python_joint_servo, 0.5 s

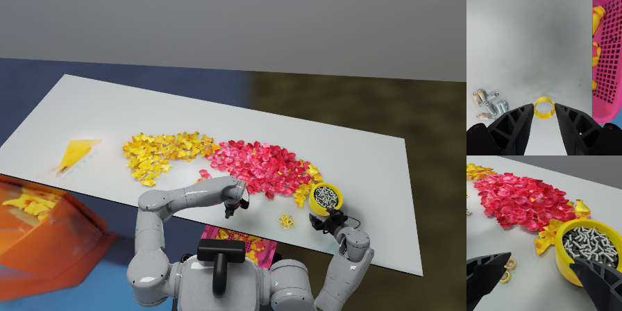R joints -112 -67 138 -114 -2 38 70, 352 -413 153, 75 30 -60, 36 -93 -1, 79. L joints 22 -72 -1 -87 13 54 -79, 381 -17 52, 0 -1 -100, -96 26 0, 23. Camera -116 -28 1301, 55 1 -84, 6 -100 2
right.servo_j([-1.951, -1.173, 2.416, -1.983, -0.028, 0.666, 1.218])
right.gripper.move(0.079)
left.servo_j([0.380, -1.258, -0.021, -1.512, 0.224, 0.935, -1.372])
left.gripper.move(0.023)

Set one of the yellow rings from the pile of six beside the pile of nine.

left.servo_j([0.394, -1.709, 0.046, -1.149, 0.233, 0.863, -1.355])
left.gripper.move(0.013)
